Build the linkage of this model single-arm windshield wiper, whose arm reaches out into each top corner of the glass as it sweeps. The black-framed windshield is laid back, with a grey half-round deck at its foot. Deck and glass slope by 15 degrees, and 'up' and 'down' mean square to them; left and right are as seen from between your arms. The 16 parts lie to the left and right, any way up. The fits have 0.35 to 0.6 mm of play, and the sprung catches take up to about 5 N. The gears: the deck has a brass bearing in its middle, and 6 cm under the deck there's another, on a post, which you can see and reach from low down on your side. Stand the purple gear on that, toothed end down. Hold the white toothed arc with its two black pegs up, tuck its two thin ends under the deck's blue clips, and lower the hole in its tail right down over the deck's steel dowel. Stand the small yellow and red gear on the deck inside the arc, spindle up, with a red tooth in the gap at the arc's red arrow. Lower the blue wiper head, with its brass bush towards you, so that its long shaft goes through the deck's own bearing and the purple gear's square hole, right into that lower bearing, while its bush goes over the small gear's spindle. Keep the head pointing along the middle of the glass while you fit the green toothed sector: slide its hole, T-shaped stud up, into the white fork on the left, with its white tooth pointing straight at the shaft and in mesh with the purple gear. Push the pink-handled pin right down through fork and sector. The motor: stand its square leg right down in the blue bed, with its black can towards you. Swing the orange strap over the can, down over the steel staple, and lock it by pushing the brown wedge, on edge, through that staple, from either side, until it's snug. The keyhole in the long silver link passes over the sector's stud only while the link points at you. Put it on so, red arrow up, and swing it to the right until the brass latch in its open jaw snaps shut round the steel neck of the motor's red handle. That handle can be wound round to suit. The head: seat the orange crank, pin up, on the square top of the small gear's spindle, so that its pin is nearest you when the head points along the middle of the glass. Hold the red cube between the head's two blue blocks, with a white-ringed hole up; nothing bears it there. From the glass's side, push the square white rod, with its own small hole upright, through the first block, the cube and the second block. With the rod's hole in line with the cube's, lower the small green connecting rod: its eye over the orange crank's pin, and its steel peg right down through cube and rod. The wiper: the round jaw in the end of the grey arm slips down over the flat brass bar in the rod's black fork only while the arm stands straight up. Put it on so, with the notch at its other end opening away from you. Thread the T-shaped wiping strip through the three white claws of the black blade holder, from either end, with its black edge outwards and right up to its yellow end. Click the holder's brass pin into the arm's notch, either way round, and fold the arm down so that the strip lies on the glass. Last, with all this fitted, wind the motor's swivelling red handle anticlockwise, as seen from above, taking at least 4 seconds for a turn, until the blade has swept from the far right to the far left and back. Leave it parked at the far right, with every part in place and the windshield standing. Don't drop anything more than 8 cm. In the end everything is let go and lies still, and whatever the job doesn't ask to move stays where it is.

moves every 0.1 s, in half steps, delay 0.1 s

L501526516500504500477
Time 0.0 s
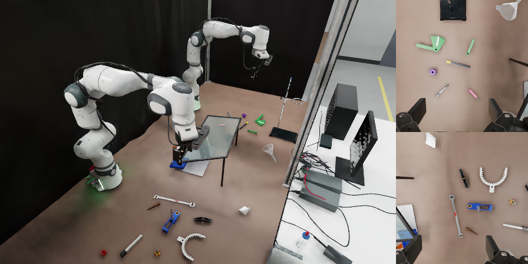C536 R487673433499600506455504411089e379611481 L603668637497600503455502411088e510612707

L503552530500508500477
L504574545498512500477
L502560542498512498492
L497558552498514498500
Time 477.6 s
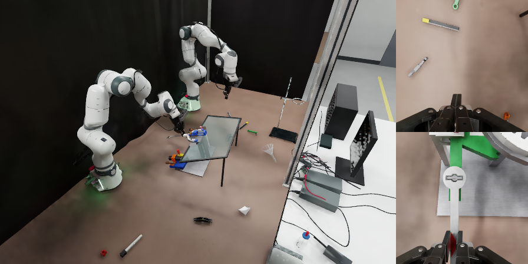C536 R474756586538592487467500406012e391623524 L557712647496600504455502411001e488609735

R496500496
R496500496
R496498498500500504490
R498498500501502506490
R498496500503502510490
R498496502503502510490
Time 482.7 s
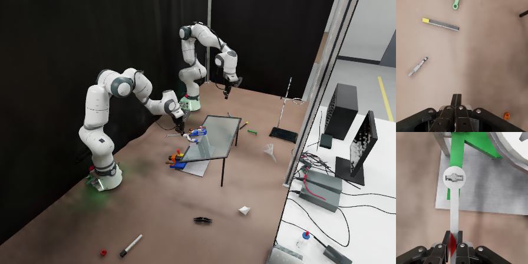C536 R473755584526596491475497403012e393622521 L557712647496600504455502411001e488609735

R495500465488454503490
R496500476492464503490
R498498476492466503490
R500498478492468501490
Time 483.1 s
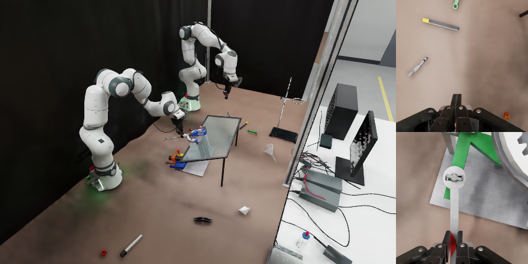C536 R473755580526596491492493401012e392620518 L557712647496600504455502411001e488609735

R500500478492468501490
R502500478492468501490
R502498480492468501490
R502498478492468503490
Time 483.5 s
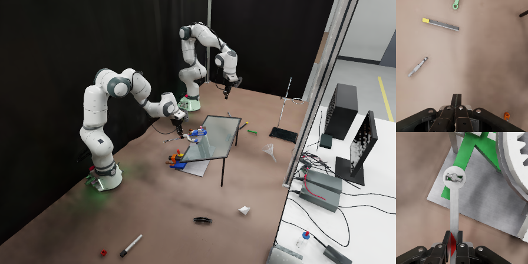C536 R473755577526596491506489401012e392619516 L557712647496600504455502411001e488609735

R504498482492472501490
R503500488494480501490
R503500494496486500490
R500500496498490500490
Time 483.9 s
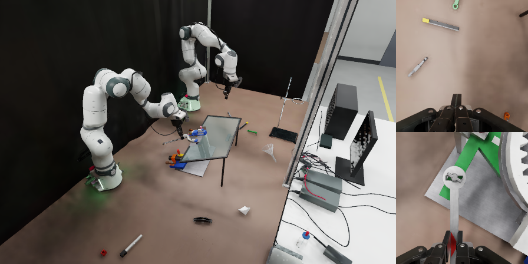C536 R473755575526596491516487402012e391619515 L557712647496600504455502411001e488609735

R500500498498492500490
R500500498498492500490
hold
hold
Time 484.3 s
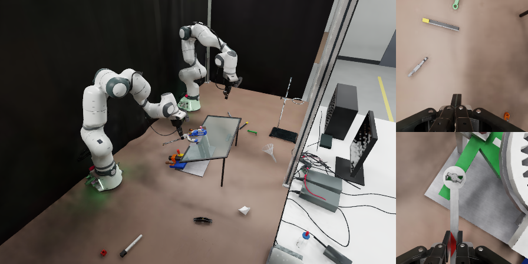C536 R473755574526596491519486403012e391618514 L557712647496600504455502411001e488609735

hold
hold
hold
hold
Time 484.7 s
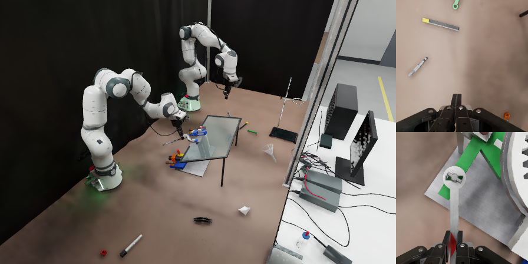C536 R473755574526596491520486403012e392618514 L557712647496600504455502411001e488609735

R500502502500500500514
R500502502500500500514
R500502502500500500514
R502500500500502500506
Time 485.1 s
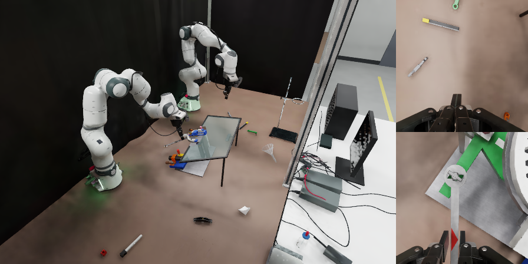C536 R472755575526596491521486403022e392618514 L557712647496600504455502411001e488609735

R512498495
R515496493
R515496493
R512496495
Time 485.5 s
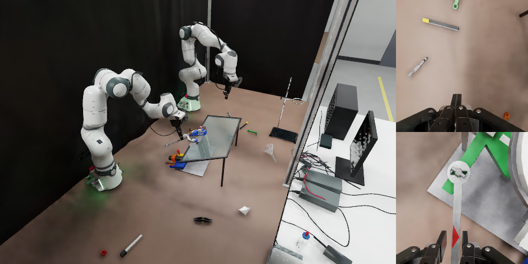C536 R471755575526596491521486403025e391618514 L557712647496600504455502411001e488609735

R510496499
R506498503
R504500504
R484508501
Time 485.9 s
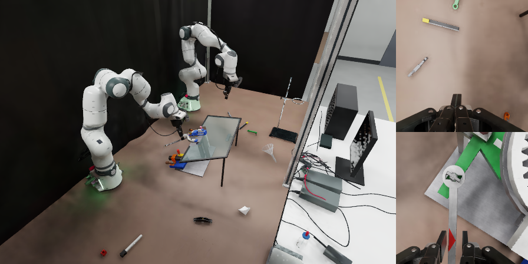C536 R473755574526596491520486403025e391618514 L557712647496600504455502411001e488609735

R466516495
R451524491500502498500
R439526490
R433526488502502498500
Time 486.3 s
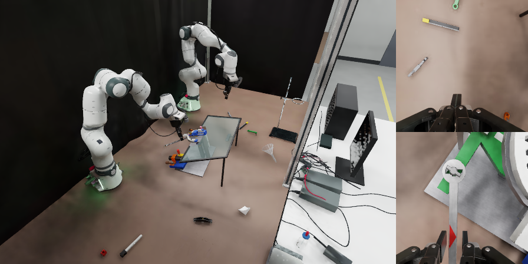C536 R470756574526596491519486403025e391618514 L557712647496600504455502411001e488609735

R433522484
R451512485
R455508484500502496500
R459506486
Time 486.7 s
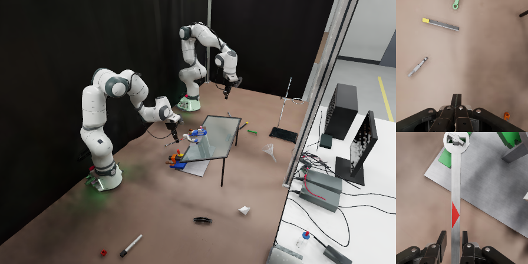C536 R463760573526596491518486403025e390618514 L557712647496600504455502411001e488609735

R459508488
R465506489
R471504489
R473502489
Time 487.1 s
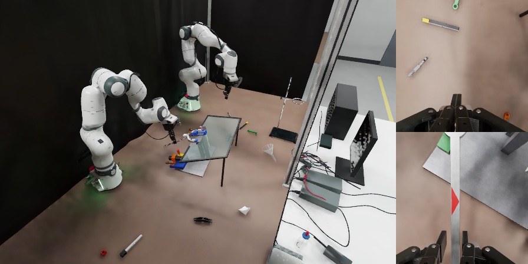C536 R458762572527596491517486402025e388617514 L557712647496600504455502411001e488609735

R473504489
R471504491502500496500
R471504491
R473504491
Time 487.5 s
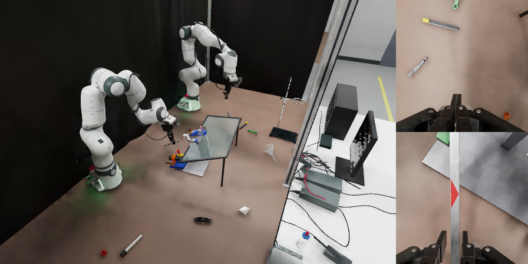C536 R456763571528596491517486402025e388617514 L557712647496600504455502411001e488609735

R477500492
R483498492
R489496493
R491496493
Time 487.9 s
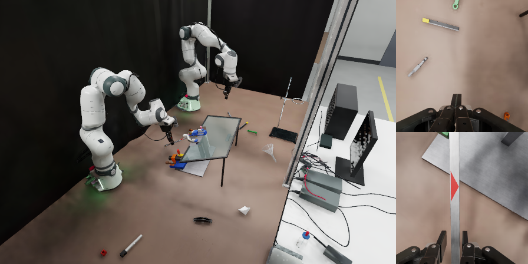C536 R454764571528596491516487402025e387617514 L557712647496600504455502411001e488609735

R490496495
R488496495
R488496495
R492496497
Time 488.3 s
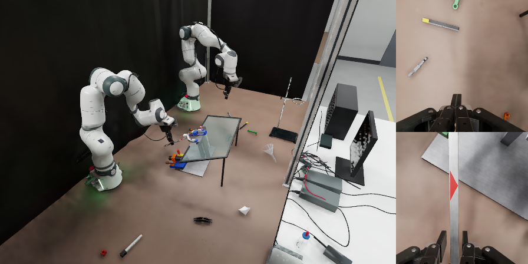C536 R454763570528596492516487402025e387616513 L557712647496600504455502411001e488609735

R496498498
hold
hold
hold
